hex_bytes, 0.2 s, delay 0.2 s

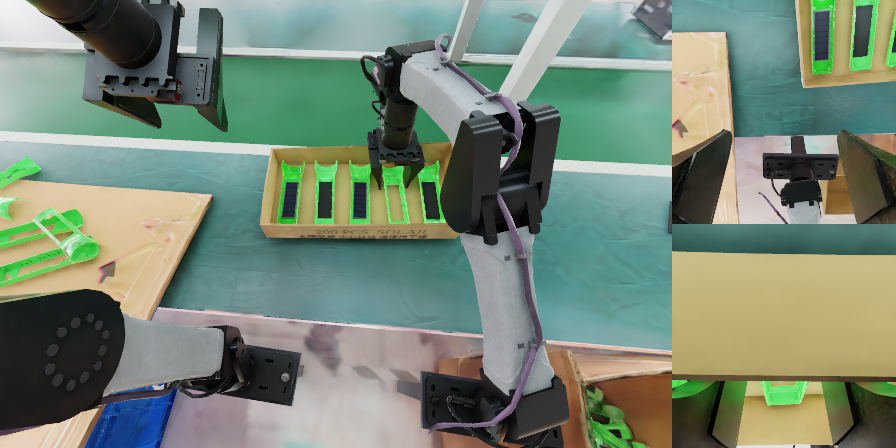R 117 505 376, 3 100 -3, 100 -3 3, 56. L -194 237 283, 5 90 44, 99 0 -11, 87. Camera 549, -2 88 47, 100 2 0

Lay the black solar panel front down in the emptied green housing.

85382761983895980E5B8800800800800800800000
